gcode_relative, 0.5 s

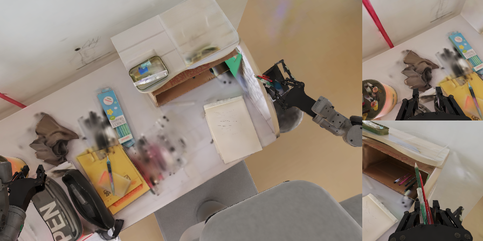R 334 -283 141, 85 51 -11, 52 -79 32, 23. L 346 420 202, 69 -23 -69, -32 -95 0, 30. Camera 173 77 1058, 18 -7 -98, -37 -93 0

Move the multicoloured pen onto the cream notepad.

T1 G91 G1 X-8.6 Y-38.6 Z32.1 A-1.0 B4.0 C-0.8 S23.7
T2 G91 G1 X-15.9 Y-31.6 Z-29.6 A2.0 B7.6 C1.8 S23.9
